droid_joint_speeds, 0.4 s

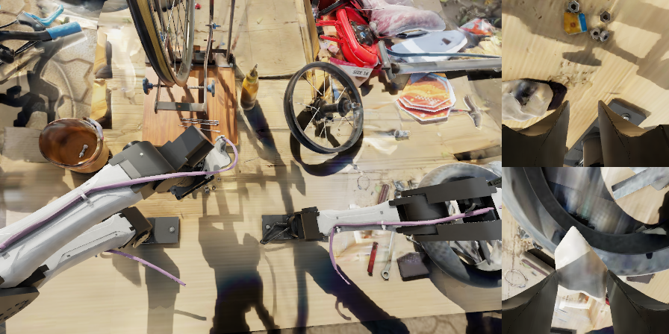R joints -84 117 118 -71 -1 -12, 40 -665 147, 5 -35 -94, -95 -30 6, 48. L joints -49 62 48 -61 4 11, 115 91 80, 13 -24 -96, -86 -50 1, 28. Camera -6 0 712, 26 -13 -96, -3 -99 12

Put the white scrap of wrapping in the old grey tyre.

[-0.06, 0.66, 0.43, 0.21, -0.04, 0.06, 0.61, -0.27, 0.95, 0.34, 0.39, -0.02, -0.11, 0.68]
